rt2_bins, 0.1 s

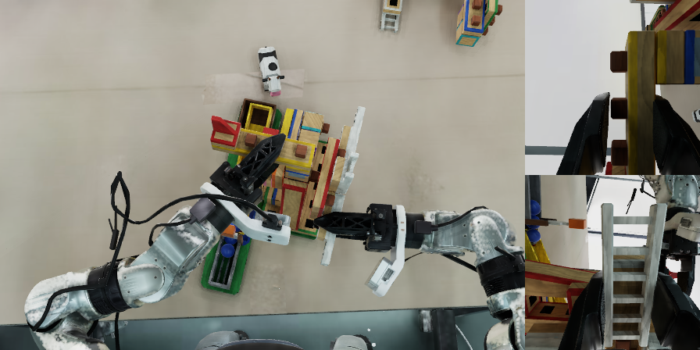R 252 -78 167, 10 99 -4, -8 5 100, 31. L 330 -21 252, 72 -70 -2, -3 0 -100, 27. Camera 78 5 928, 31 -1 -95, -2 -100 0

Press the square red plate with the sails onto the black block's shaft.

0 129 128 129 128 128 128 255 128 128 128 128 128 128 255
